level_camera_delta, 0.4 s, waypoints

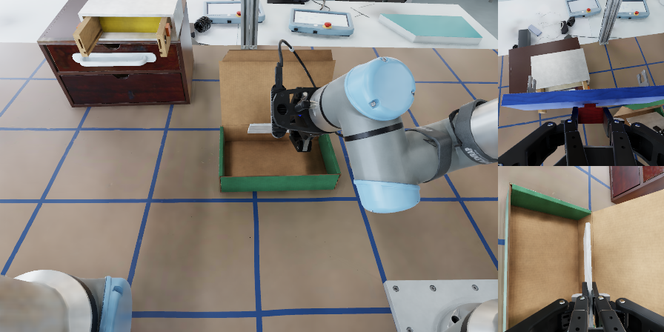R 99 442 498, -22 75 62, -3 -64 76, 6. L -211 76 590, 8 87 49, 99 0 -16, 36. Camera 577, 2 76 65, 100 -2 0

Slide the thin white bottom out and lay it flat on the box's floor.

R501538509500500500494 L500500500500500500464
